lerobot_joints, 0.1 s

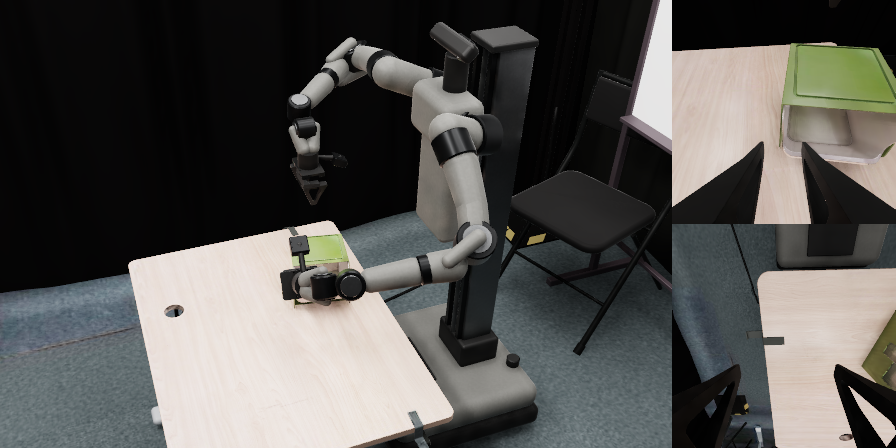R joints -22 80 -29 -138 -34 -47 -77, 308 -192 141, 1 -1 -100, 2 100 -1, 90. L joints -15 51 -18 -97 19 -4 -80, 449 150 126, -9 -84 -53, -99 11 -1, 35. Camera 846 1495 1245, -28 -77 -56, -94 34 0
{"right_j1.pos": -21.9, "right_j2.pos": 80.1, "right_j3.pos": -28.8, "right_j4.pos": -138.1, "right_j5.pos": -33.8, "right_j6.pos": -46.8, "right_j7.pos": -77.5, "right_grip.pos": 99, "left_j1.pos": -15.0, "left_j2.pos": 51.3, "left_j3.pos": -17.8, "left_j4.pos": -97.3, "left_j5.pos": 19.1, "left_j6.pos": -4.0, "left_j7.pos": -80.4, "left_grip.pos": 39}

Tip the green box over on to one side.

{"right_j1.pos": -21.9, "right_j2.pos": 80.1, "right_j3.pos": -28.8, "right_j4.pos": -138.1, "right_j5.pos": -33.8, "right_j6.pos": -46.8, "right_j7.pos": -77.5, "right_grip.pos": 99, "left_j1.pos": -15.0, "left_j2.pos": 51.0, "left_j3.pos": -17.8, "left_j4.pos": -97.2, "left_j5.pos": 18.9, "left_j6.pos": -4.4, "left_j7.pos": -80.6, "left_grip.pos": 40}
